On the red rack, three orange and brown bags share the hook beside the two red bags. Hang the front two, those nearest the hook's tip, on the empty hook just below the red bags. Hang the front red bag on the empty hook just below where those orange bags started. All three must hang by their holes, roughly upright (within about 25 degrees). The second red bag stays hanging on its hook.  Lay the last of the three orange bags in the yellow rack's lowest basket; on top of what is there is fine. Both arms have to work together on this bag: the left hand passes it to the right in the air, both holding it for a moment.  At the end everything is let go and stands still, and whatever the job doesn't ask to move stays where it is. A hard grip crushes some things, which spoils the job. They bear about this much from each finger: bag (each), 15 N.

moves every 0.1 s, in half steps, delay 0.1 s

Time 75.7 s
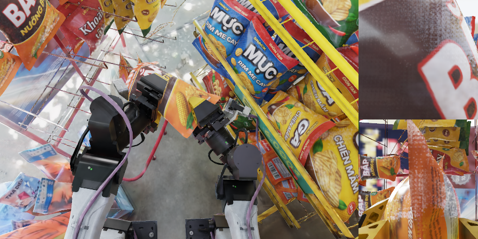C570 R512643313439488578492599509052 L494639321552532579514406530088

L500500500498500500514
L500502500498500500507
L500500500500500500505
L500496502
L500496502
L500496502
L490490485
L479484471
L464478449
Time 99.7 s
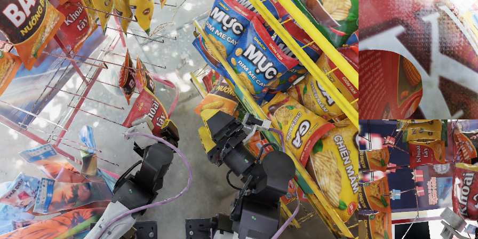C570 R519637299437508577505600494091 L490675312503538592586451517056

L468524503492492503500
L468526503492494503500
L472522504495496505500
L474518504495496505500
L480516503497496505500
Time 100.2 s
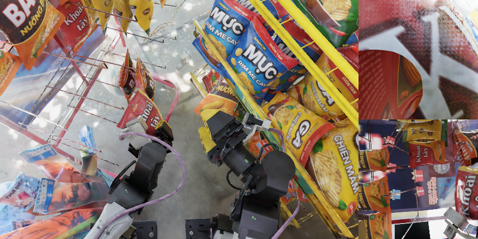C570 R519637299437508577505600494091 L486678312502540592585451520056

L484514502496496503500
L486514500496496503500
L486512500494494503500
L486512500495494505500
L486512500495494505500
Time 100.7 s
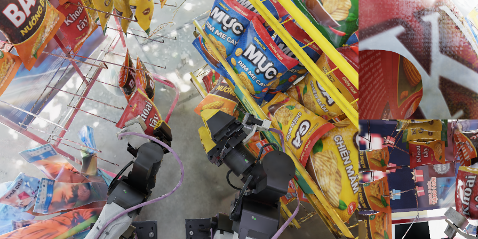C570 R519637299437508577505600494091 L485678313503539592585451519056

L488512500495494505500
L490512499495494505500
L492510499495496505500
L494506499
L496500501
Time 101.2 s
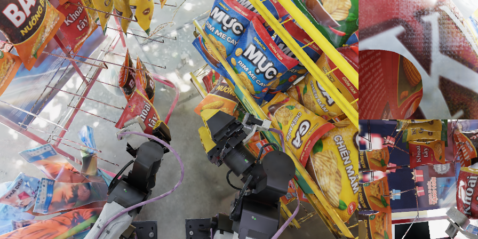C570 R519637299437508577505600494091 L484680313500542591586453522056

L498496502
L500494502
L500494502
L503494504
L503494504
L503494504
L502492502
